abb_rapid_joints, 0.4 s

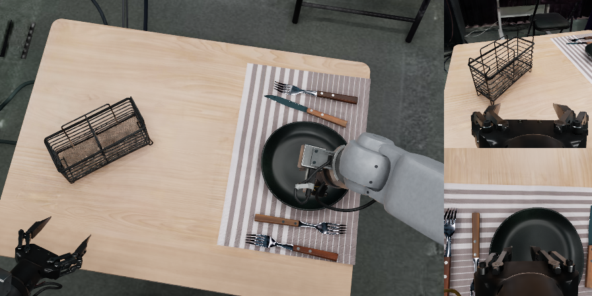R joints 44 51 -106 97 55 -24 -25, 491 -115 85, 15 28 -95, 99 -2 15, 30. L joints 120 -71 -70 -136 -27 31 30, 293 327 154, 77 -22 -60, -25 -97 3, 88. Camera 119 -5 1285, 32 5 -95, 16 -99 0
T_ROB_R: MoveAbsJ [44.1,51.3,-106.0,96.9,55.2,-24.1,-25.4], vmax, fine, tool0;
T_ROB_R: g_MoveTo 29.6;
T_ROB_L: MoveAbsJ [119.7,-70.6,-69.8,-135.6,-27.4,30.7,30.3], vmax, fine, tool0;
T_ROB_L: g_MoveTo 87.8;

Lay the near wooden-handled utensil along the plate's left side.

T_ROB_R: MoveAbsJ [44.3,48.4,-106.5,104.9,55.9,-26.8,-21.0], vmax, fine, tool0;
